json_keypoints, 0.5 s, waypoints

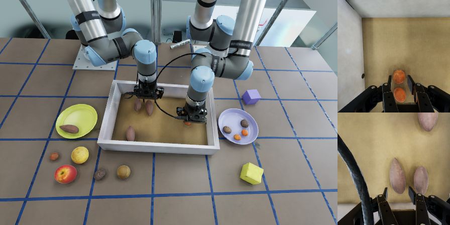R 352 -28 42, -1 -1 -100, -5 -100 1, 55. L 460 166 36, 0 0 -100, -6 -100 0, 40. Camera 813 20 708, -50 6 -86, 2 100 6
{"right": {"points": [353.2, -27.6, 162.1, 354.3, 8.9, 41.9, 350.6, -65.7, 42.3]}, "left": {"points": [460.1, 165.8, 156.4, 458.7, 136.4, 36.3, 462.1, 196.2, 36.6]}}

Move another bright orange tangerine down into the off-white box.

{"right": {"points": [389.4, -114.3, 269.4, 384.5, -77.9, 149.3, 392.8, -151.5, 149.5]}, "left": {"points": [477.5, 246.0, 277.3, 475.7, 216.7, 157.2, 480.1, 276.4, 157.5]}}
